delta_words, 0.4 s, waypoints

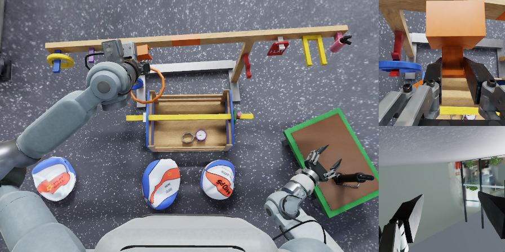R 518 930 123, 76 17 62, -63 -5 78, 65. L -155 774 399, 10 81 57, 98 -18 8, 24. Camera 1213, -1 97 24, 100 1 0

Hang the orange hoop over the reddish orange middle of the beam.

R right 52 down 50 near 110 tipnear 2 cw 8 tipright 1 open 1 L right 121 up 8 away 50 tipnear 4 cw 1 tipleft 8 close 12
